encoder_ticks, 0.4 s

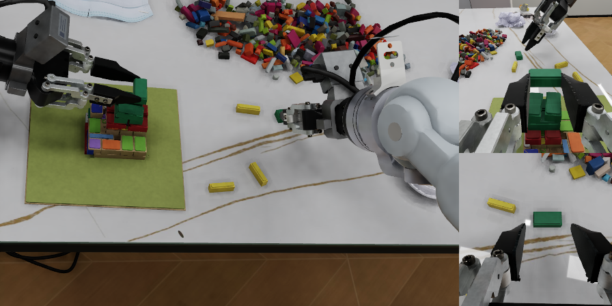R joints 52 19 -95 91 104 -36 9, 627 -412 36, 63 9 -77, 14 -99 0, 44. L joints -14 -81 53 -39 -68 -7 65, 619 -179 93, -10 -98 -18, -99 10 -1, 31. Camera -15 -13 854, 55 -28 -78, -16 -96 23
2639,2263,965,3085,3232,1642,2154,44,1888,1126,2654,1608,1274,1973,2791,31

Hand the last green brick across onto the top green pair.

2609,2289,957,3057,3234,1679,2144,44,1902,1115,2659,1628,1277,1954,2796,27
